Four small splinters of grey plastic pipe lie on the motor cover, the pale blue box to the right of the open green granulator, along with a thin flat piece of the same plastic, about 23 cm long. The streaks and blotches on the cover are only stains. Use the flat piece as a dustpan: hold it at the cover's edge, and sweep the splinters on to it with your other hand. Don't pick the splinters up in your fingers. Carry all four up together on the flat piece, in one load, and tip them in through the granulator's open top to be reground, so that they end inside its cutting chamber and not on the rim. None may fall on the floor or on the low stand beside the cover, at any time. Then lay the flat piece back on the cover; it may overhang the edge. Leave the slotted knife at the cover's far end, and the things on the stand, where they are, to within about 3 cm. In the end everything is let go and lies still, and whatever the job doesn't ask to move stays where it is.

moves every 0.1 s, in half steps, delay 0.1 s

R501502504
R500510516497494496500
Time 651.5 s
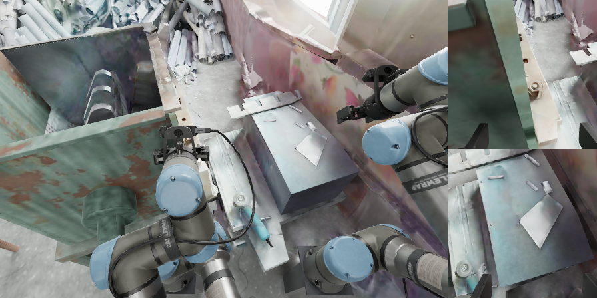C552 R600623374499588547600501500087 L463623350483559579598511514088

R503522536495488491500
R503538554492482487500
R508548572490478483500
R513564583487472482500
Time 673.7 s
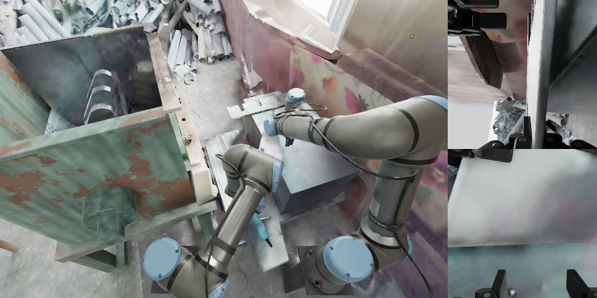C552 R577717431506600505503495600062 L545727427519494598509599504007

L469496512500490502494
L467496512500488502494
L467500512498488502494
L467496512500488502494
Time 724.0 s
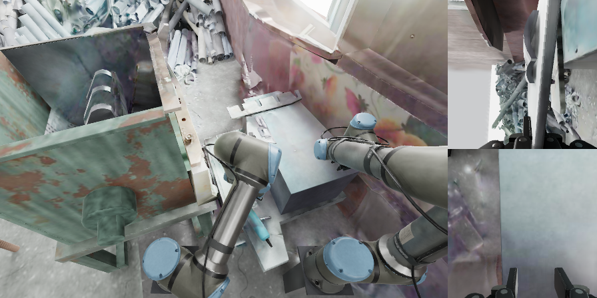C552 R629714389506600505471497596040 L529701438494500600504600500007

L547288477
L539276460500504500493
L528270442
L516266423500506500493
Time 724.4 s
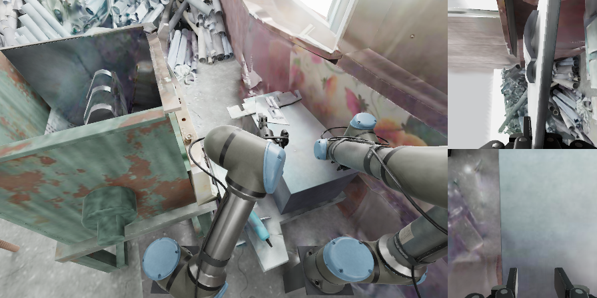C552 R629714389506600505471497596040 L537663434496500600504600500007

L504272407
L487282391500506500493
L474296378
L460312370502504500494
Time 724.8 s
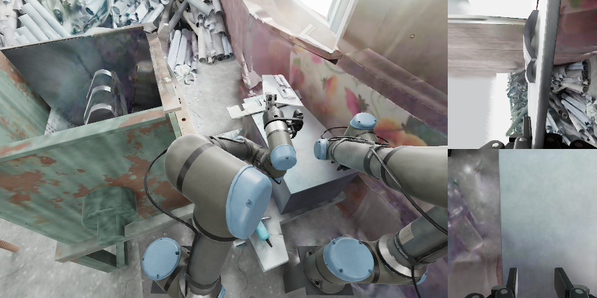C552 R629714389506600505471497596040 L537623417499500600504600500007

L452334367500504500493
L442356369500506500494
L436378371
L433398380
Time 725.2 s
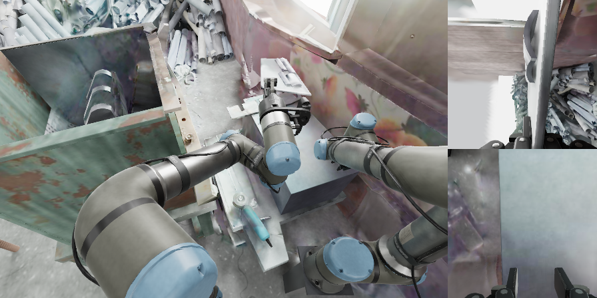C552 R629714389506600505471497596040 L528593393502500600505600500007

L435420392500502500493
L441438407
L450454426500504502493
L463470447
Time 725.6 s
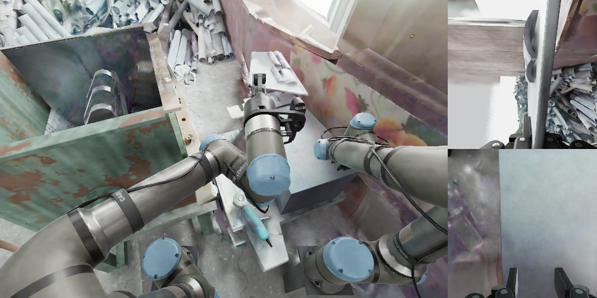C552 R629714389506600505471497596040 L517578374504499600505600500007

L477484467
L492496485
hold
hold
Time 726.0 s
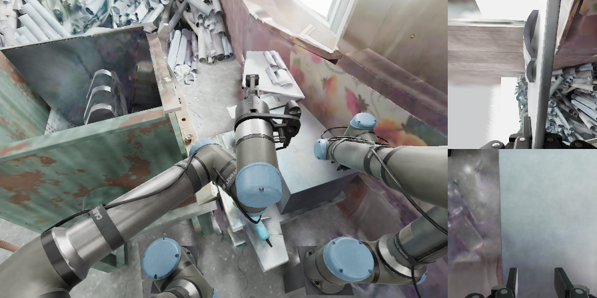C552 R629714389506600505471497596040 L513575369505499600504600501007

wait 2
L489498508500496500494
L457486526500486500494
L408470549500472500493
L357450562500460500493
L317440563500450500494
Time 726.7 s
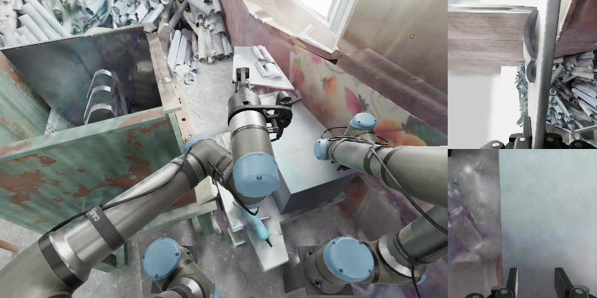C552 R629714389506600505471497596040 L503572374494500600504600501007

L287430551500442498494
L270428529500436498494
L264426501502436500493
L275430478502438500493
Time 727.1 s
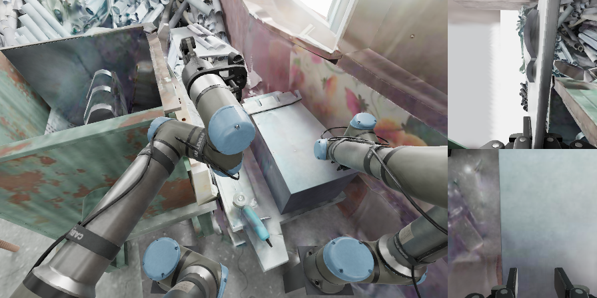C552 R629714389506600505471497596040 L465561382459500591504600502007

L299436458502442500494
L334444448500450500494
L374458448500462500493
L422472462500476500494
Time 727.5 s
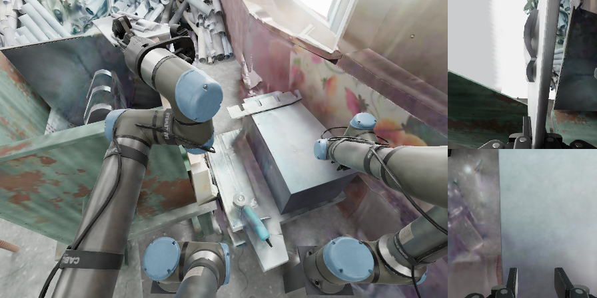C552 R629714389506600505471497596040 L430550375430500572503600503007

L467486482500490500494
L493494495
hold
hold
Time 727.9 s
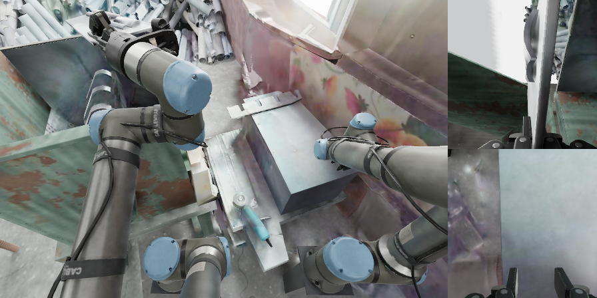C552 R629714389506600505471497596040 L423548372425500567503600503007

hold
L501498504
L502500512499502494494
L503502522496504488494
L504504530494506483494
L507508533493506479494
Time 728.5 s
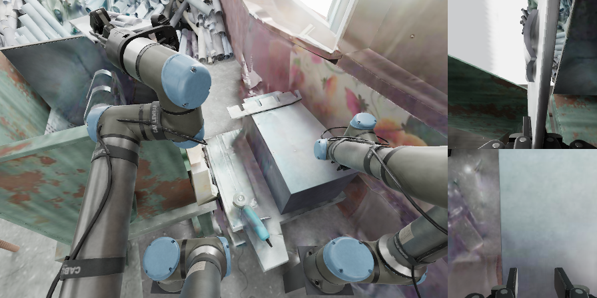C552 R629714389506600505471497596040 L424548374427504568507600502007

L507514537490506473494
L509520537490506469494
L510526531487504465494
L511532523487502463494
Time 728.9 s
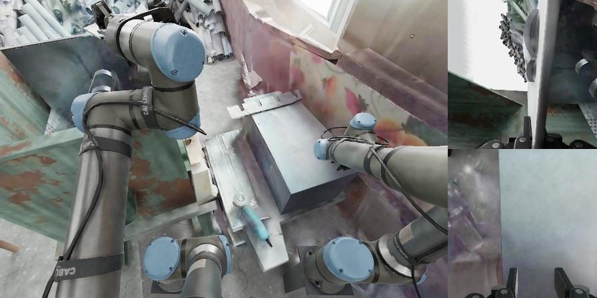C552 R629714389506600505471497596040 L425550379430518570521598496007

L514536514487498461494
L513538506487496461493
L516538498487494463494
L513534490488494467494
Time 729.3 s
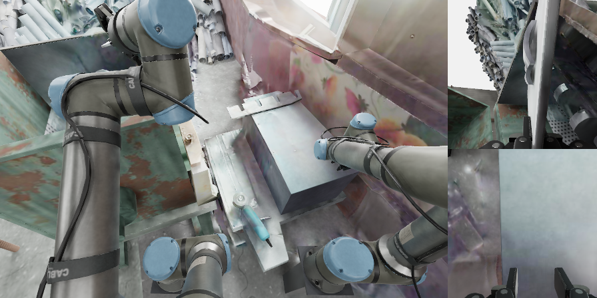C552 R629714389506600505471497596040 L428557382438542566546588487007

L513530488490492473494
L509524489493494479494
L507516493496496486494
L504506497497498494494
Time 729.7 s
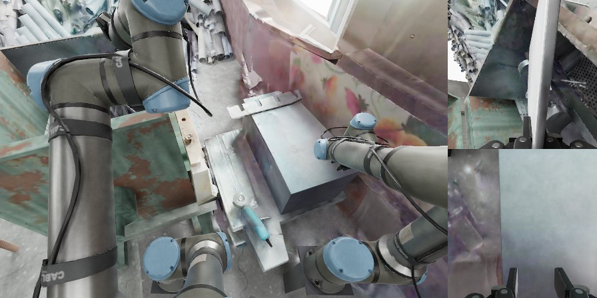C552 R629714389506600505471497596040 L430562380443555561560579484007

hold
hold
hold
hold
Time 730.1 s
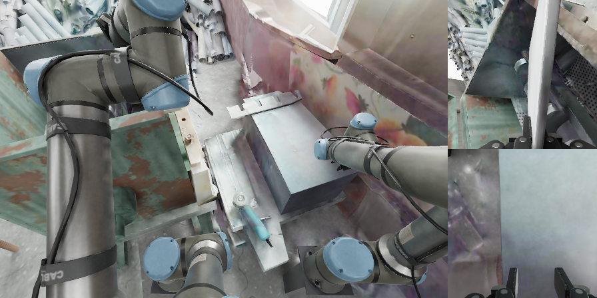C552 R629714389506600505471497596040 L430562380444556560561578484007

hold
hold
hold
hold
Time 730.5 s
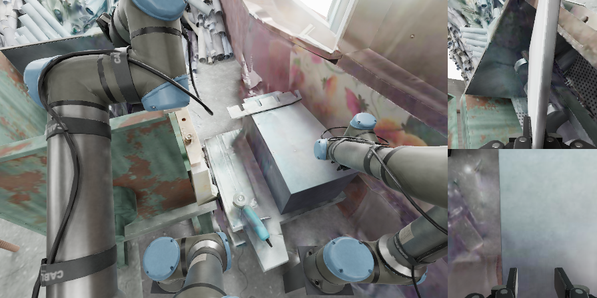C552 R629714389506600505471497596040 L430562380444556560561578484007

hold
hold
hold
hold
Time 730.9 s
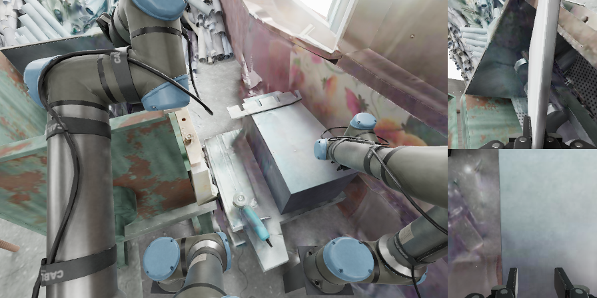C552 R629714389506600505471497596040 L430562380444556560561578484007

hold
hold
L502500502502502502494
L514500512503506504494
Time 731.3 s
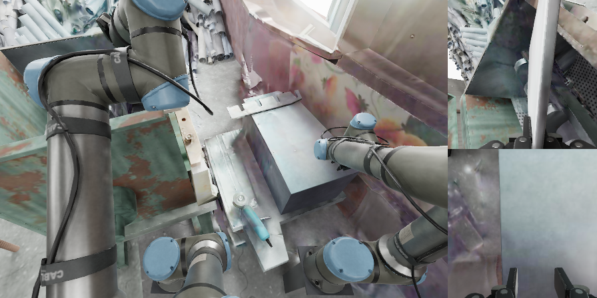C552 R629714389506600505471497596040 L430562380444556560561578484007

L531502524503514508494
L551502537506522513494
L571506545508528517494
L589506549511532521494
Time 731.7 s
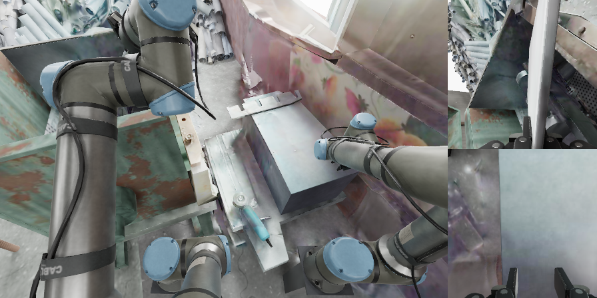C552 R629714389506600505471497596040 L436562385447551567555582481007

L607508544511536521494
L622512538513540524494
L635514526517540524494
L643518511519540524494
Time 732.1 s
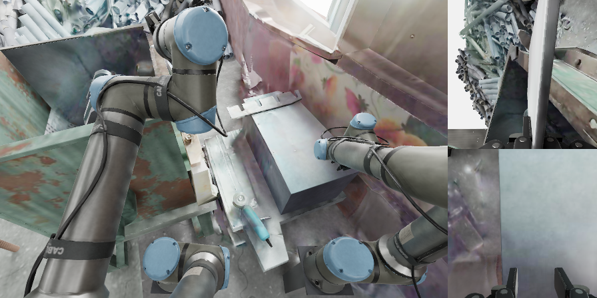C552 R629714389506600505471497596040 L453563392456541580541589478007

L646520492519540522494
L646522476521540521494
L642524461521538521494
L632526446522536517494
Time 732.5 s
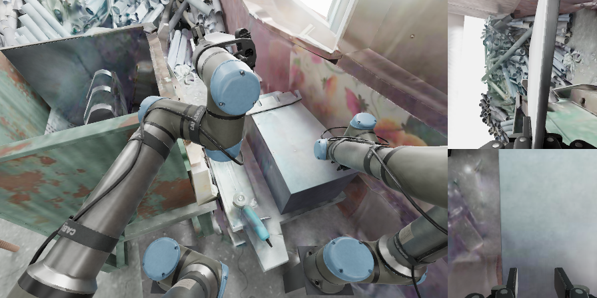C552 R629714389506600505471497596040 L482567391476522594520596483007

L618528436520532515494
L604530430520530511494
L587528430517524510493
L568524432515522508494
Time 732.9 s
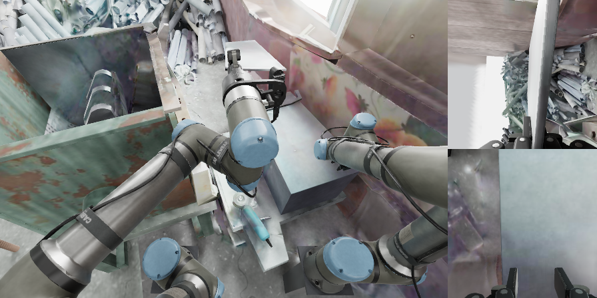C552 R629714389506600505471497596040 L503571380494508600509599493007

L553520440513516506493
L536518455509512505494
L520512471506508501494
L509506489
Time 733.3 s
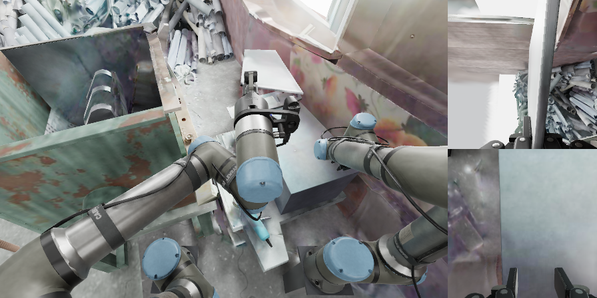C552 R629714389506600505471497596040 L512575370503500600505600500007

L501502496
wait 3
L503502504
L514508514
L530518530
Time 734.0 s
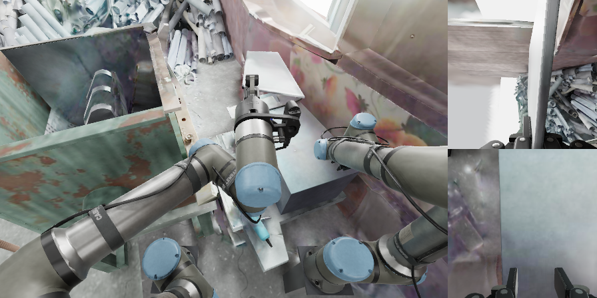C552 R629714389506600505471497596040 L513575369505499600505600500007

L547530550
L559542565500502500494
L571556579500504500494
L579572590502506498494
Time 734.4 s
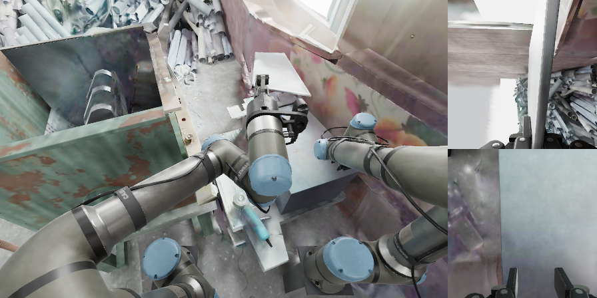C552 R629714389506600505471497596040 L521581378506499600505600500007

L584590602502506498494
L587608609502506498494
L586628614502506498494
L582646612502506498494
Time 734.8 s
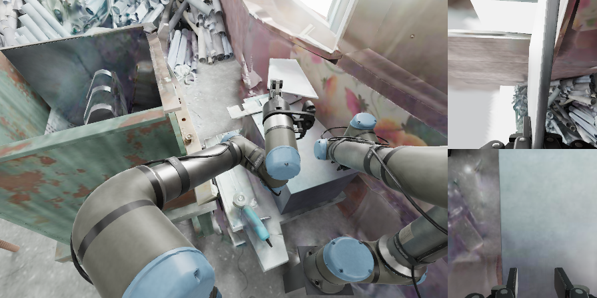C552 R629714389506600505471497596040 L536598396509498600506600501007

L573666609502506498494
L566682602502506498494
L553698594502506498494
L541708581502506498494
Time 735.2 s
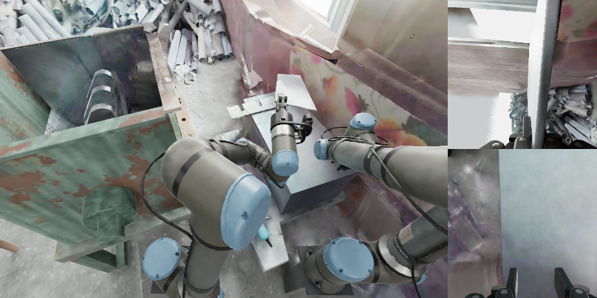C552 R629714389506600505471497596040 L548623413513497599507600502007

L527714569502506500494
L517718552502506498494
L503718536500506500494
L492712519500506498494
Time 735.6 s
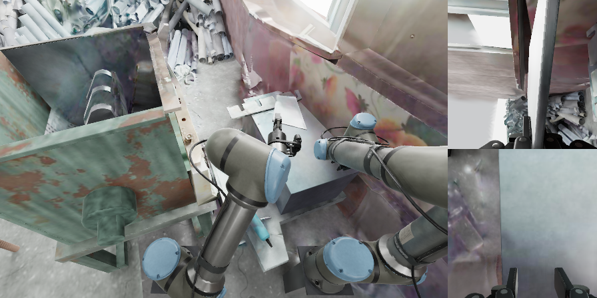C552 R629714389506600505471497596040 L554661426516495599508600503007

L483700506500506500494
L477688495502506498494
L474670485
L471650478502504498494
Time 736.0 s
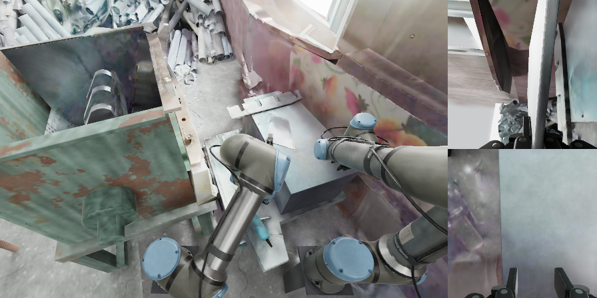C552 R629714389506600505471497596040 L551701427520495598509599504007

L472626475
L474600475500504500494
L481574480
L486546486
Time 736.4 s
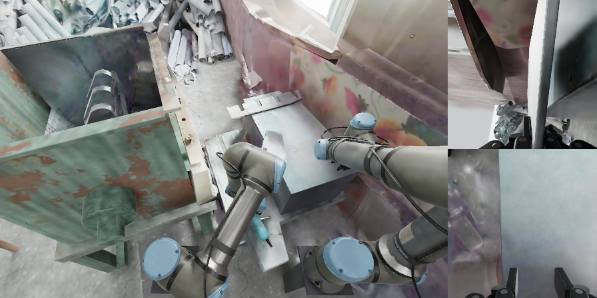C552 R629714389506600505471497596040 L547723423522494597510599504007

L493522495
L498506498
hold
hold
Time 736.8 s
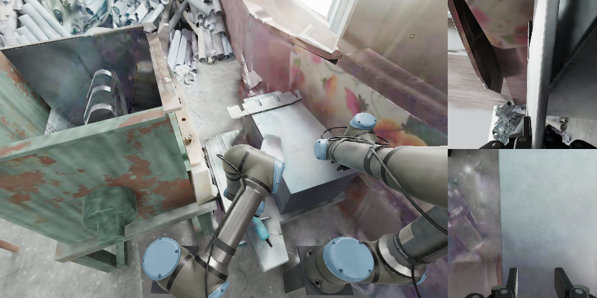C552 R629714389506600505471497596040 L545727422523494597510599504007

hold
L504502501
L508504503
L508504503
L506504501
L506502501
L508504501
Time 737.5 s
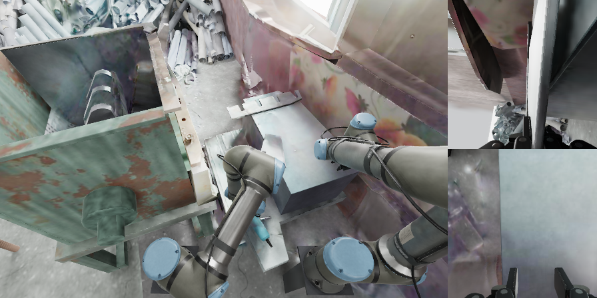C552 R629714389506600505471497596040 L547727423523494597510599504007

L510504503
L508504501
L508502501
L504502499
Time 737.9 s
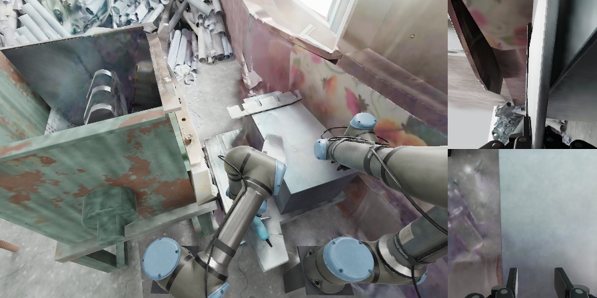C552 R629714389506600505471497596040 L548728423523494597510599504007

L504504501
L502504502
L504506501
L504506501
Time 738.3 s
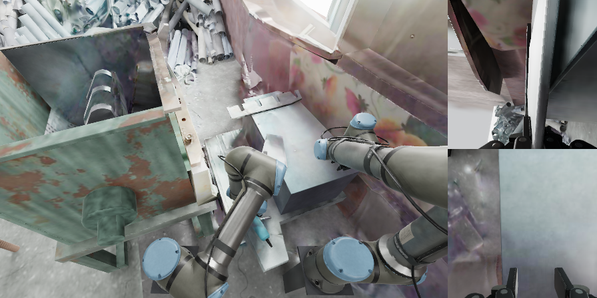C552 R629714389506600505471497596040 L549728423523494597510599504007

L504506499
L504506499
L504504499
L502506502
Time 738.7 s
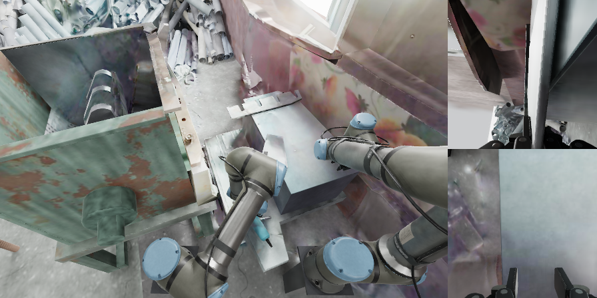C552 R629714389506600505471497596040 L549729423523494597510599504007

L502506500
L500508500
L500504500
hold
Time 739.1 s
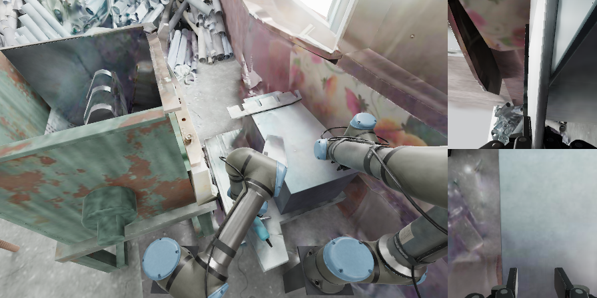C552 R629714389506600505471497596040 L550730423523494597510599504007

hold
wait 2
L500502500500500500528
L500502500500500500528
L500502498500500500528
